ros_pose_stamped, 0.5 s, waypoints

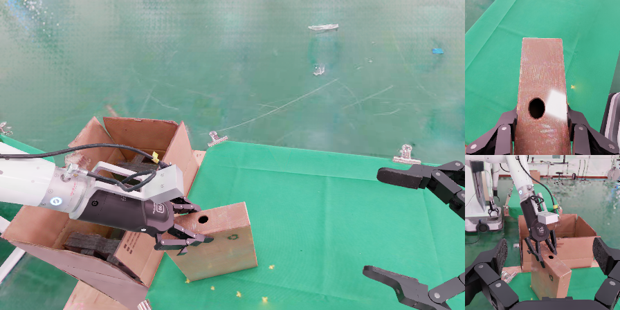R 372 -39 479, 18 98 -9, 98 -17 6, 96. L 446 202 218, 25 -59 -77, -92 -39 0, 48. Camera 226 26 739, 60 24 -76, 22 -97 -13
right_pose: {position: {x: 0.3724, y: -0.0391, z: 0.4789}, orientation: {x: -0.552, y: -0.490, z: -0.531, w: 0.417}}
right_gripper: {position: 0.0964}
left_pose: {position: {x: 0.4458, y: 0.2015, z: 0.2181}, orientation: {x: 0.783, y: -0.521, z: 0.283, w: 0.189}}
left_gripper: {position: 0.0478}

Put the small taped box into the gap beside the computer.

left_pose: {position: {x: 0.4637, y: 0.2246, z: 0.4152}, orientation: {x: 0.831, y: -0.444, z: 0.300, w: 0.152}}
left_gripper: {position: 0.0055}
